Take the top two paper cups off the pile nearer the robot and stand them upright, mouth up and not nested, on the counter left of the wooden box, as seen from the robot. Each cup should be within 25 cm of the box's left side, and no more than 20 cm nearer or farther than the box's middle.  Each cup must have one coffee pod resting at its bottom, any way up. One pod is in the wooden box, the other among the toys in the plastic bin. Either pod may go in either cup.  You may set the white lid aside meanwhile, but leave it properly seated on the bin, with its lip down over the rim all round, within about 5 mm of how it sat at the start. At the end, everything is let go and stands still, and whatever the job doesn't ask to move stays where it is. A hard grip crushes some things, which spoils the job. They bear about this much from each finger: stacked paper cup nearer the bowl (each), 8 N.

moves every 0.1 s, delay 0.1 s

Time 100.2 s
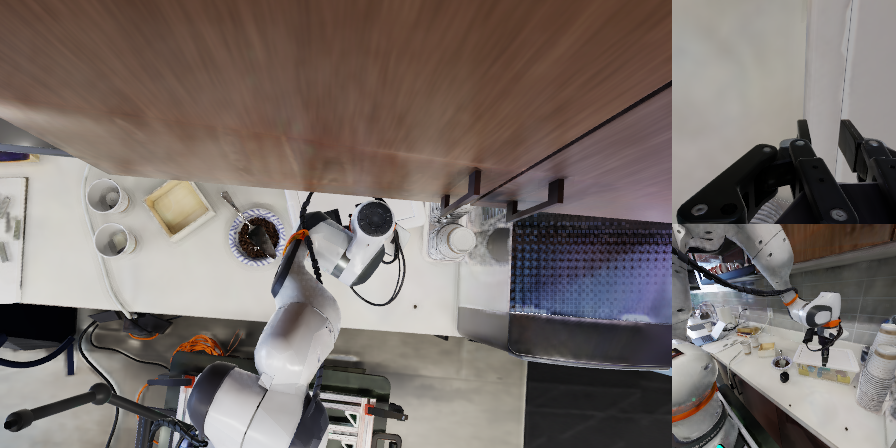C584 R523862282500600500475500597025e475726200

R500492500500500500526
R501483501500500500518
R498469501500500499509
R494457498
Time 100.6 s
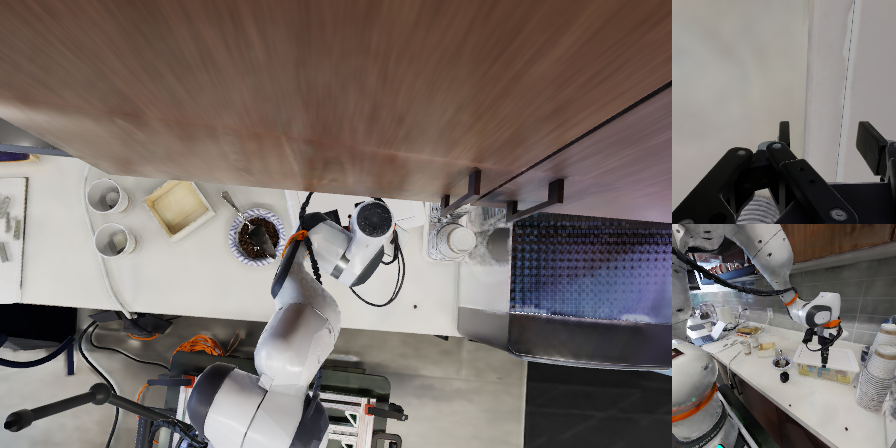C584 R523861282500600500475500597050e475725198

R480449493
R468444488
R462448484
R461452482
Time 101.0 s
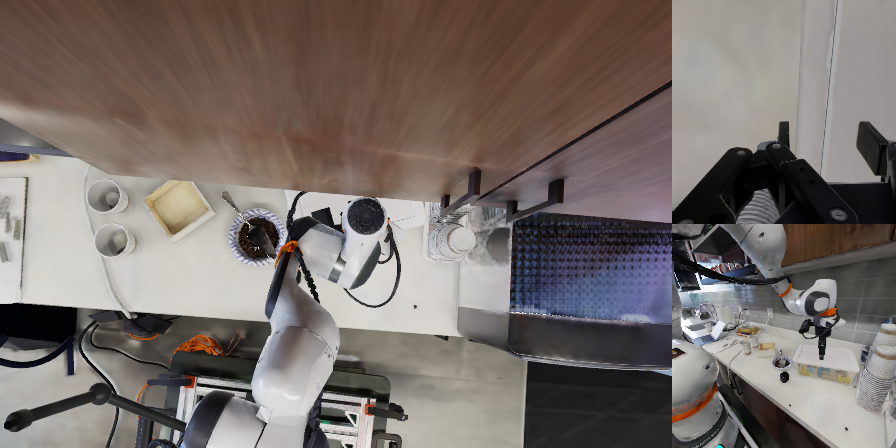C584 R518849281501600499474501596051e476722188

R469464484
R478473487
R488484492
R495492495
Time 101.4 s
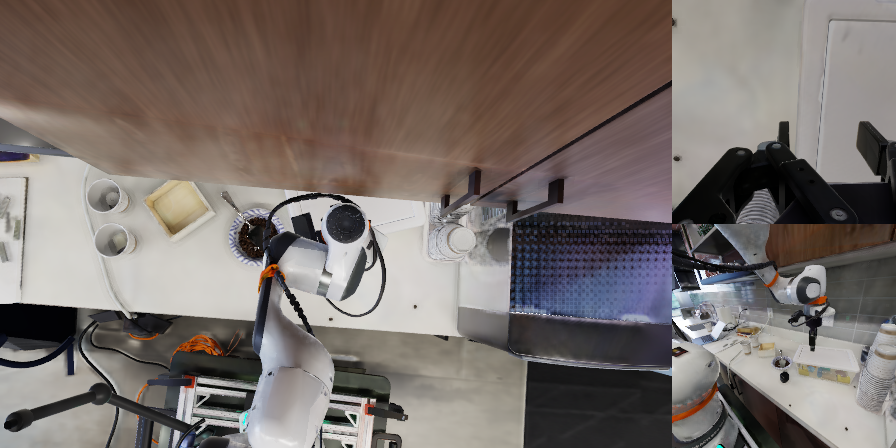C584 R508838277500600500473499596051e477719175

R499496498
R501497499
R501497500
R502496500
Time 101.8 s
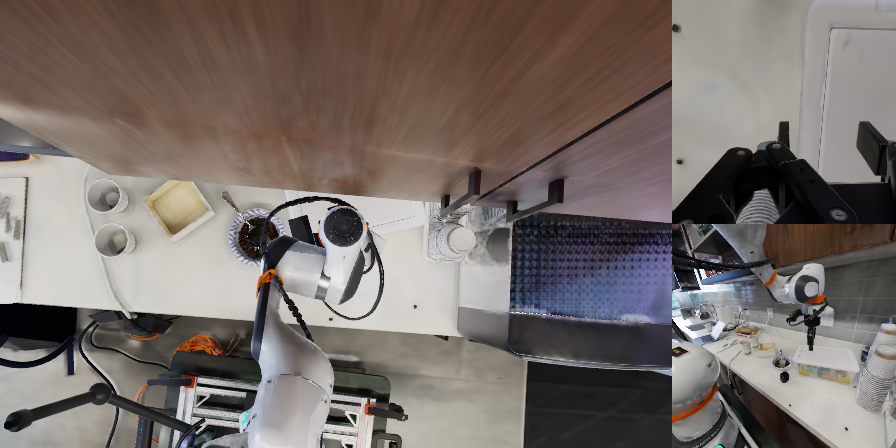C584 R508838276500600500474500597051e477718173

R501496501
R502496501
R502497502
R503497502
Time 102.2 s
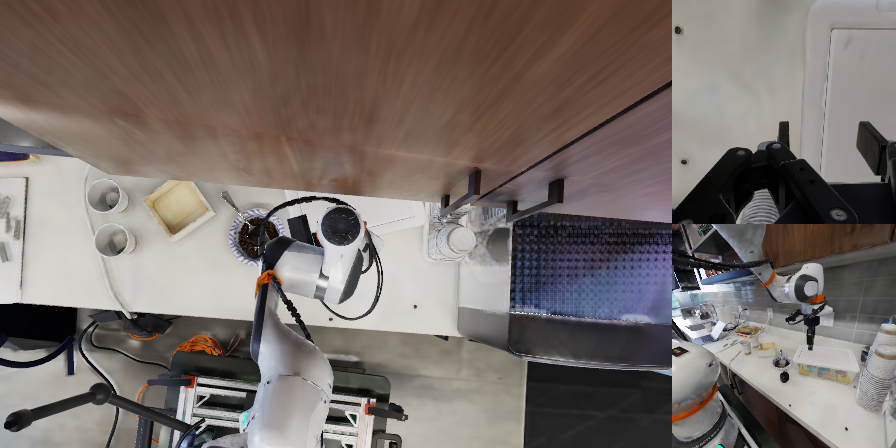C584 R507837276500600500475500597051e477718173

R502499502
R502500501
hold
hold
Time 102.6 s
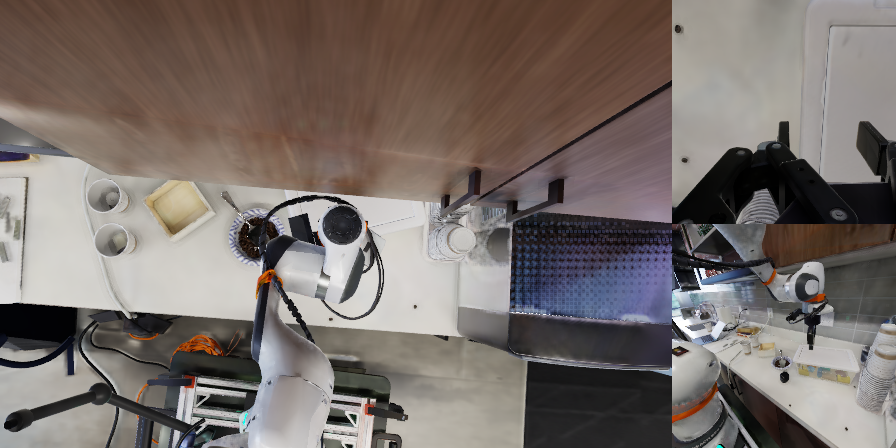C584 R508836276500600500475500597051e477718172

hold
hold
hold
hold
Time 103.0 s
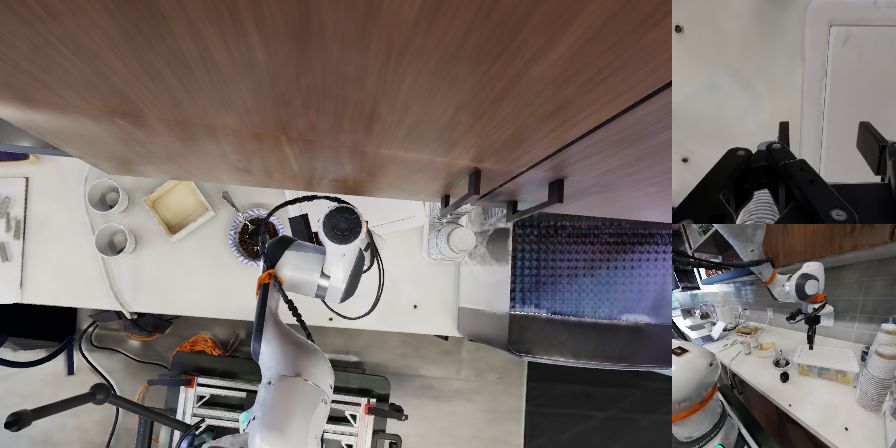C584 R508836276500600500475500597051e477718173

hold
hold
hold
hold
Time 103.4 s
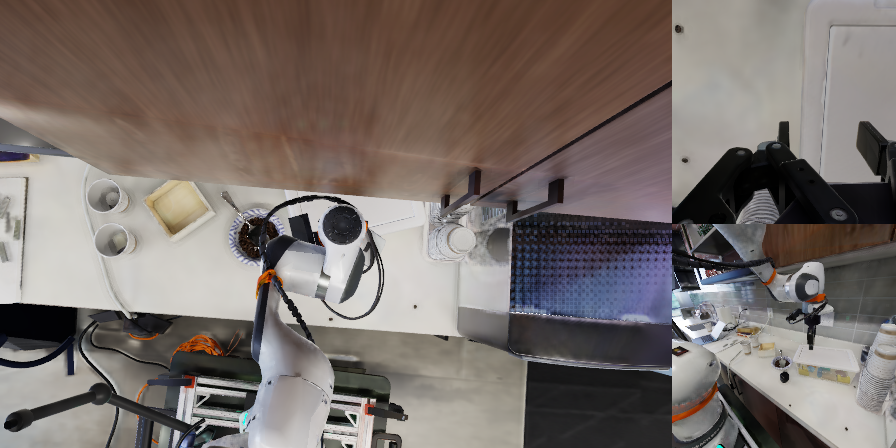C584 R508837276500600499475501597051e477718173

hold
hold
hold
hold
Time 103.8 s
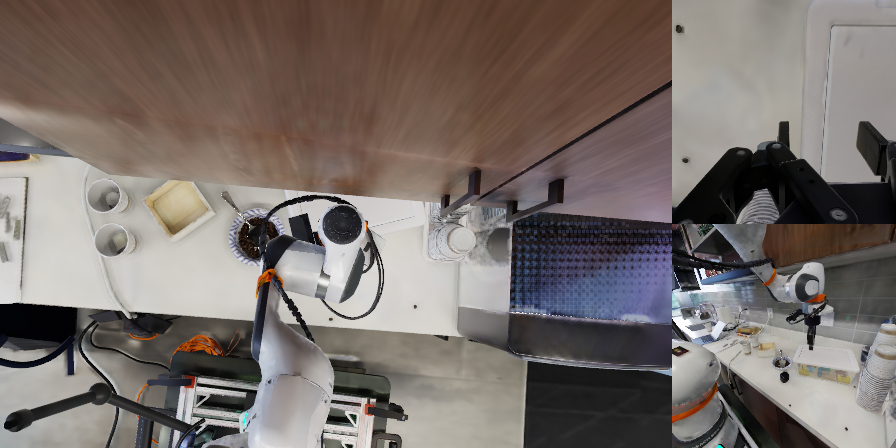C584 R508837276500600499475501597051e477718173

done
